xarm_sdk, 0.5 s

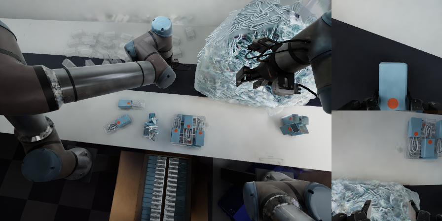R 375 -251 256, 11 14 -98, -1 99 14, 62. L 524 81 51, 0 1 -100, -32 95 1, 42. Camera 84 -8 754, 30 9 -95, 12 -99 -6
right.set_servo_cartesian([374.9, -251.1, 256.1, 172.0, 6.4, 179.4])
right.set_gripper_position(605)
left.set_servo_cartesian([524.1, 81.0, 50.7, 179.7, 0.0, -161.3])
left.set_gripper_position(411)

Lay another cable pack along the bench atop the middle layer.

right.set_servo_cartesian([375.1, -251.1, 256.2, 171.9, 6.4, 179.4])
right.set_gripper_position(607)
left.set_servo_cartesian([524.1, 80.6, 67.0, 179.8, 0.1, -161.2])
left.set_gripper_position(277)
